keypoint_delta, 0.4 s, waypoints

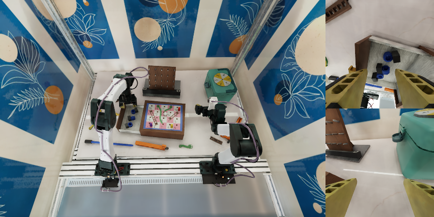R 270 883 532, -21 42 88, 98 13 17, 93. L -232 882 524, -6 99 -9, 99 8 15, 56. Camera 973, -1 87 50, 100 1 0

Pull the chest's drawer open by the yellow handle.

R500500500500500500500500500 L514506497521496517511508521
